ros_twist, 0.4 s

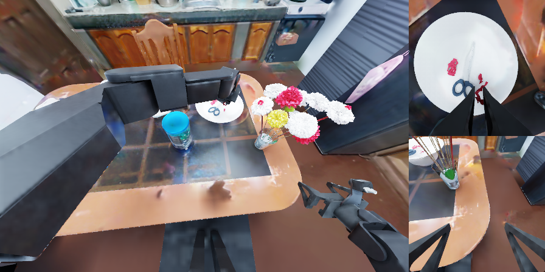R 270 -363 101, 79 0 -62, 0 -100 0, 99. L 647 -72 125, 29 -11 -95, -41 -91 -2, 15. Base. Camera 216 27 533, 50 0 -87, 1 -100 0

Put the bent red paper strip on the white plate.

right_twist: {linear: {x: 0.000, y: 0.000, z: 0.000}, angular: {x: 0.00, y: 0.00, z: 0.00}}
right_gripper: {position: 0.099}
left_twist: {linear: {x: 0.042, y: -0.027, z: -0.055}, angular: {x: 0.02, y: 0.02, z: 0.04}}
left_gripper: {position: 0.000}
cmd_vel: {linear: {x: 0.000, y: 0.000}, angular: {z: -0.003}}
